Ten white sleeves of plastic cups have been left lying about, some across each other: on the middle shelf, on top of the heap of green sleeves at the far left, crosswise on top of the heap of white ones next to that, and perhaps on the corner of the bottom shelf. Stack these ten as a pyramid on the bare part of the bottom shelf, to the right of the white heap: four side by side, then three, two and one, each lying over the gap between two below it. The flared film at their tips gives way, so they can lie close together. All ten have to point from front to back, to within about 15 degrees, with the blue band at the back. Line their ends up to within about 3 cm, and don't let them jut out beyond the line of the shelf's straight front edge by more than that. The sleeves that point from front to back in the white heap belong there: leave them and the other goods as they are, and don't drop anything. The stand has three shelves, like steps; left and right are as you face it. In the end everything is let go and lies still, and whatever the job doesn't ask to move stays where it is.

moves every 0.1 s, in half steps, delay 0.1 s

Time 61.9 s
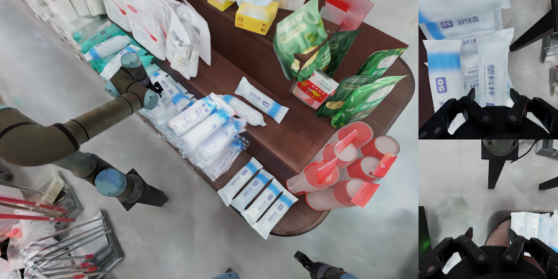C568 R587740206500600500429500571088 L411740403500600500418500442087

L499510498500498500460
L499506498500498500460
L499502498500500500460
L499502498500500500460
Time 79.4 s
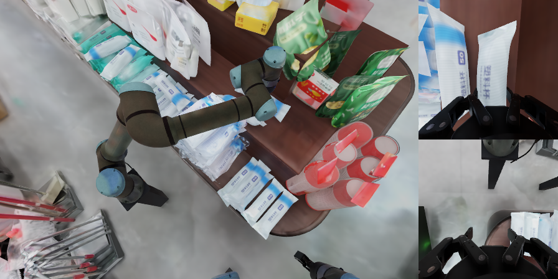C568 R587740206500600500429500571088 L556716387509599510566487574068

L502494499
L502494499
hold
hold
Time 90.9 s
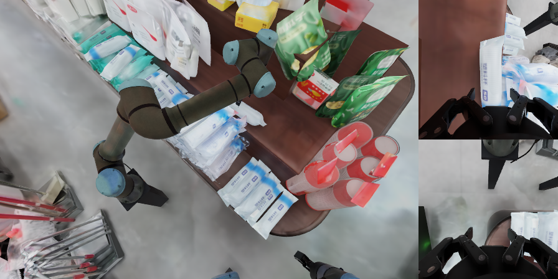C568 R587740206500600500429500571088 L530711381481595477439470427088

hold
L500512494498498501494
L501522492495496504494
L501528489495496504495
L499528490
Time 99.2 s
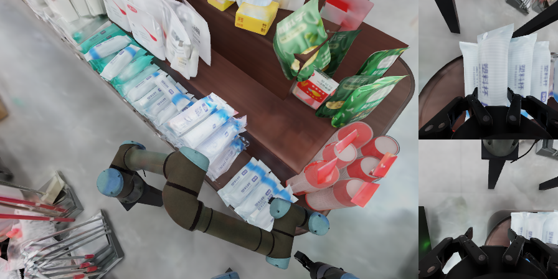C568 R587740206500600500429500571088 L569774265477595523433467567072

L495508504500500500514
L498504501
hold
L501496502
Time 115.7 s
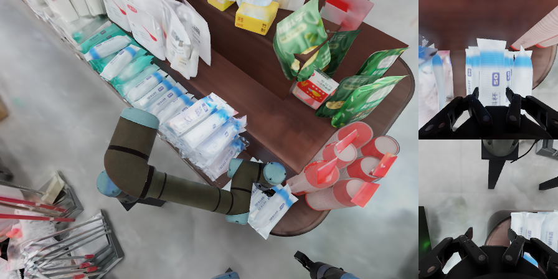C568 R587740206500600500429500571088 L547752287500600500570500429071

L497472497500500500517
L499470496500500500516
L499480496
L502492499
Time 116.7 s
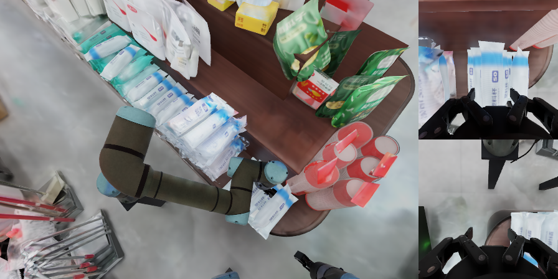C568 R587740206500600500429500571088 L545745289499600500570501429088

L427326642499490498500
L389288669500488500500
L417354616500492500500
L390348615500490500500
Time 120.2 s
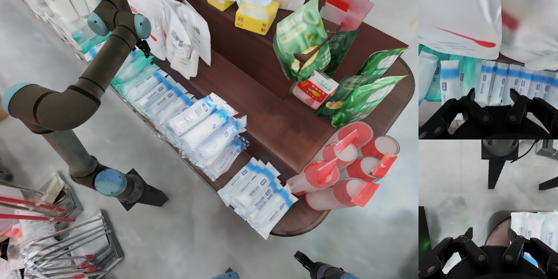C568 R587740206500600500429500571088 L394702452500600500583500445088

L339552551
L293566556500498500500
L343550535
L401532519
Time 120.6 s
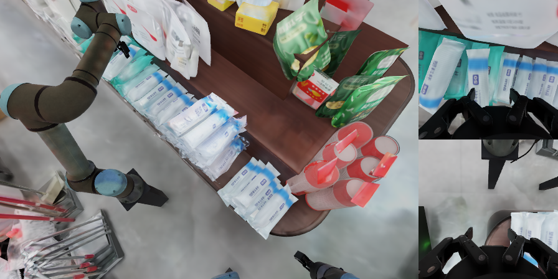C568 R587740206500600500429500571088 L365711460500600500584500445088

L457516508
L490504503
hold
hold
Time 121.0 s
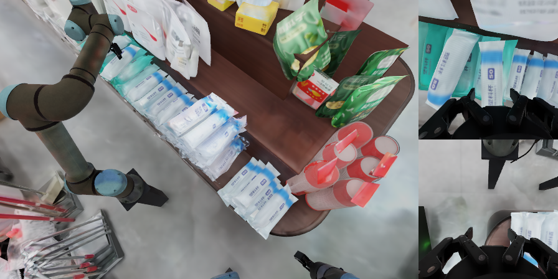C568 R587740206500600500429500571088 L359712461500600500584500445088

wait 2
L505512506
L509520511
L513526518
L509520511
L505522506
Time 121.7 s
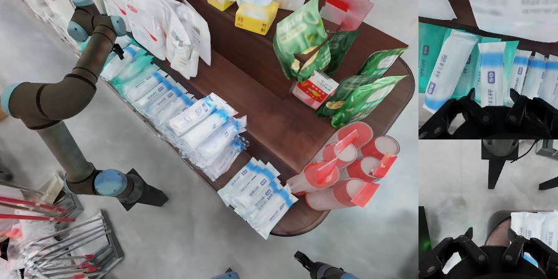C568 R587740206500600500429500571088 L361716463500600500584500445088

L501526502
L500534500
L500534500
L502532499
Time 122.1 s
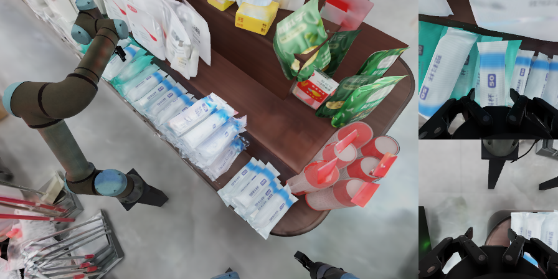C568 R587740206500600500429500571088 L361721463500600500584500445088

L500528500
L502526499
L500518500
L500514500500498500460
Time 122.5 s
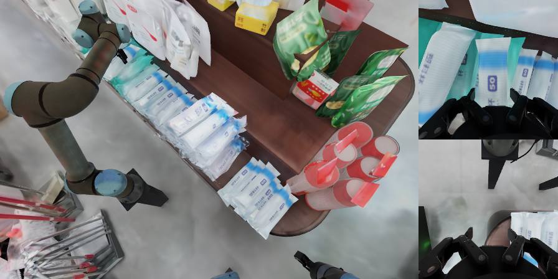C568 R587740206500600500429500571088 L361725463500600500584500445088

L500508500500498500460
L500506500500498500460
L502504499500500500460
L502502499500500500460
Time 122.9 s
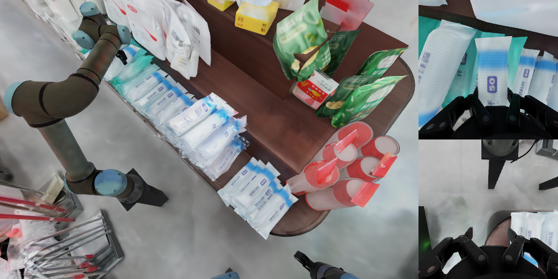C568 R587740206500600500429500571088 L361726463500600500584500446067

L502500499500500500460
L499488493500500500460
L498478489
L497468484
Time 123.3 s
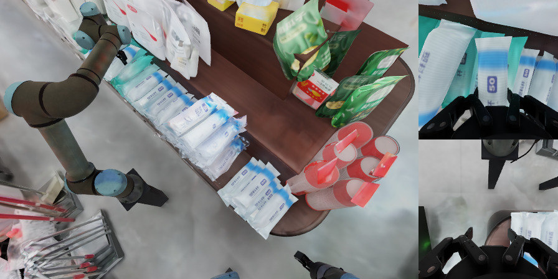C568 R587740206500600500429500571088 L361725462500600500584500446067

L497466484
L496466483
L497476487
L496486493
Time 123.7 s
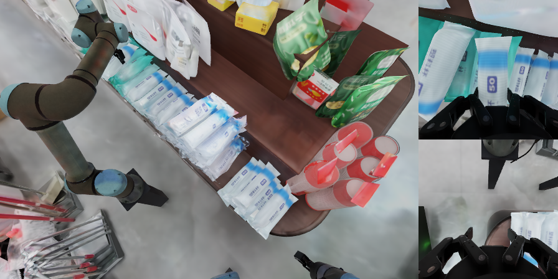C568 R587740206500600500429500571088 L361720460500600500584500446066

L499494498
hold
hold
hold
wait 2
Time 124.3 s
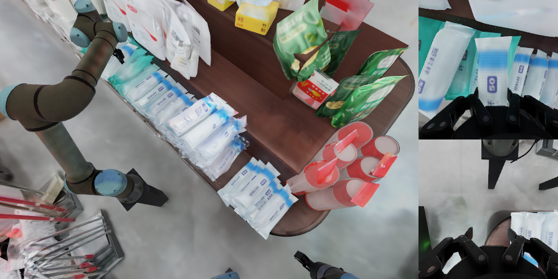C568 R587740206500600500429500571088 L361719459500600500584500446066

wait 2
L516488494
L562452474
L625400440
L681352392499504498490
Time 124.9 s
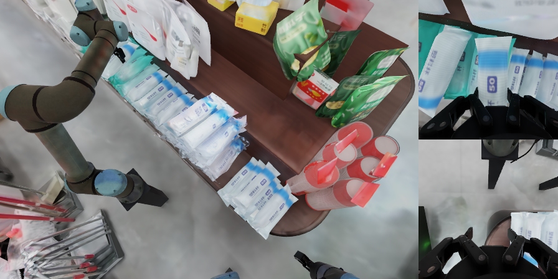C568 R587740206500600500429500571088 L370712455500600500584500446066

L709320342
L640380383
L635374350500504500490
L629364303500506500490
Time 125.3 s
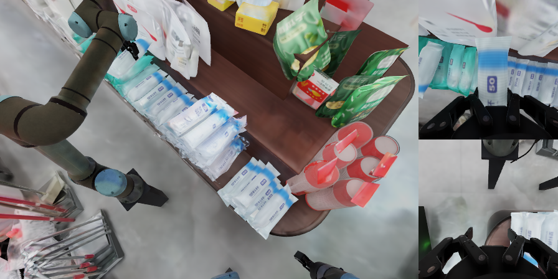C568 R587740206500600500429500571088 L398687433500600500583499445066

L615376320
L579388306500504500490
L550394281498504501490
L544404302
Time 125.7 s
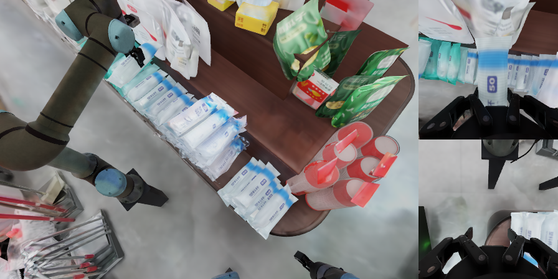C568 R587740206500600500429500571088 L417662393500600500581500441066

L504426315500504500490
L476442315500504500490
L450430269500506500490
L433456320500506500490
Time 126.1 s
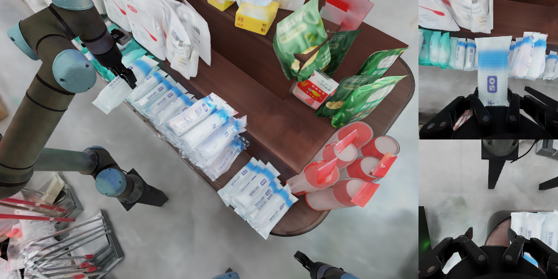C568 R587740206500600500429500571088 L414649357501600500579500439066

L437476375
L455492426
L478498469
L496502493
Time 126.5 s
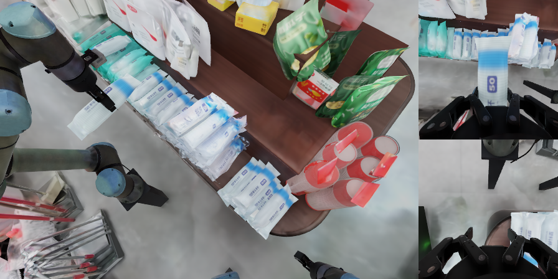C568 R587740206500600500429500571088 L405646340501600500578500438066

hold
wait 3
L515502505
L554508517
L614518529500502500490
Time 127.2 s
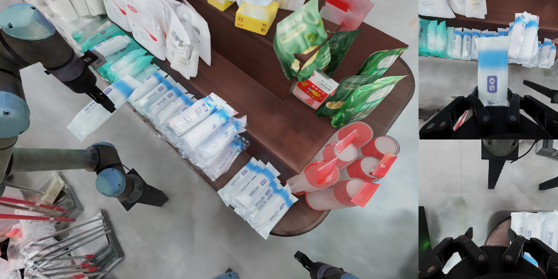C568 R587740206500600500429500571088 L408646341500600500578500438066

L680532535
L736552530500504500490
L783578511500506500490
L693558498
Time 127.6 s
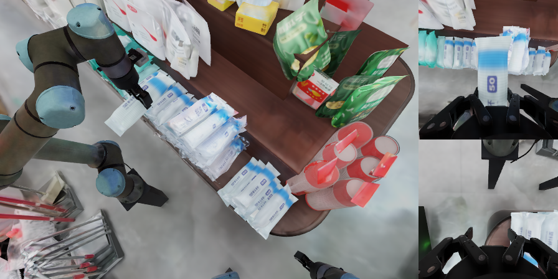C568 R587740206500600500429500571088 L447655347500600500577500436066

L711578472
L743606442500504500490
L718598445
L714616414
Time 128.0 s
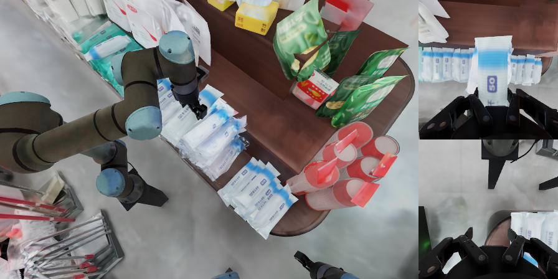C568 R587740206500600500429500571088 L489672338500600500575500434066

L725646376500504500490
L702634385
L674646365
L666666334500504500490
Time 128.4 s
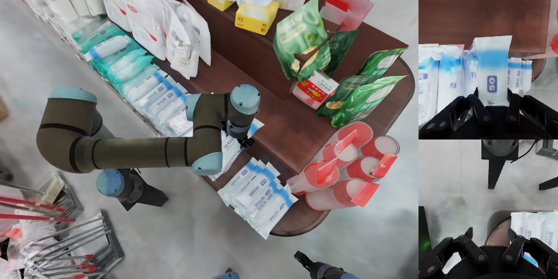C568 R587740206500600500429500571088 L519692321500600500574500432066

L647654348
L613650346
L596658336500502500490
L583644350
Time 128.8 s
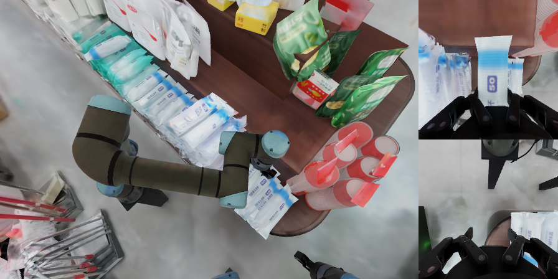C568 R587740206500600500429500571088 L546724289500600500572500431066

L556628368
L541618378500502500490
L541638357
L520586412
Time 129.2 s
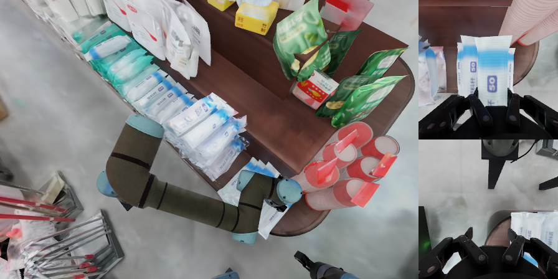C568 R587740206500600500429500571088 L555748265500600500571500430066

L509538461
L502510490
hold
hold
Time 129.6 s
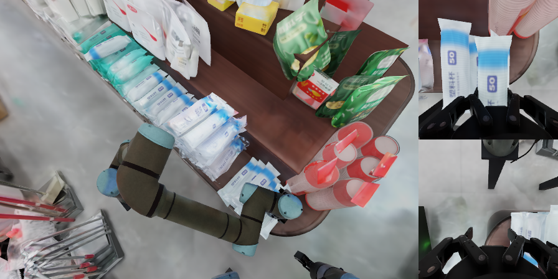C568 R587740206500600500429500571088 L556753260500600500571500430066

hold
L503504510
L510510521
L515514530
L515512530
L512510526
L513510528
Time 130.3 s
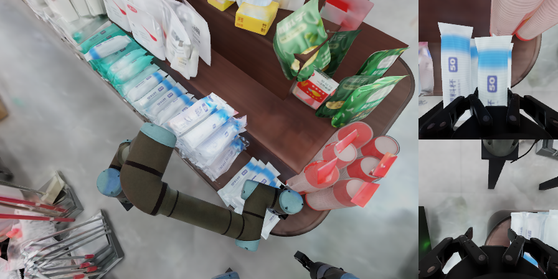C568 R587740206500600500429500571088 L558755265499600500571500430066

L515512527
L515512530
L515512530
L513510528
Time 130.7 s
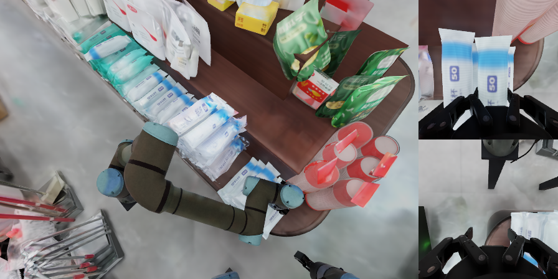C568 R587740206500600500429500571088 L560757270499600500571500430066

L508510519
L501508510
L500506503502502499514
L500506503500502500505
